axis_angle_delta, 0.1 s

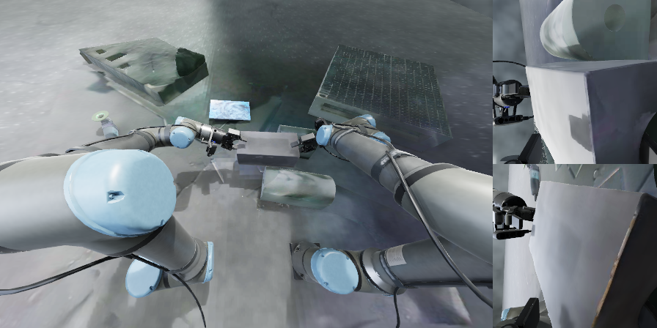R 477 -249 214, -8 88 -47, 17 -46 -87, 88. L 516 -11 199, -11 -92 -37, 9 36 -93, 88. Camera 92 -11 775, 47 -2 -88, -1 -100 1

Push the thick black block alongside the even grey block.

right position: 0.1 0.0 -0.1; rotation: 0.93 -0.36 0.05 0.3
left position: 0.3 -0.1 0.5; rotation: -0.62 -0.70 0.36 0.8; gripper: 8.7
